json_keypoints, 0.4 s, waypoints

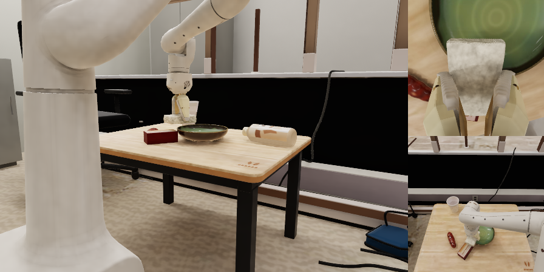R 482 10 94, 0 0 -100, -42 -91 0, 67. Camera -415 -649 225, 84 51 -18, 52 -85 0
{"arm": {"points": [482.4, 9.4, 213.5, 500.1, 49.0, 93.5, 463.8, -29.8, 93.5]}}

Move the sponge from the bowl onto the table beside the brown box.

{"arm": {"points": [383.2, 141.2, 214.3, 388.2, 163.3, 94.3, 377.4, 119.0, 94.3]}}
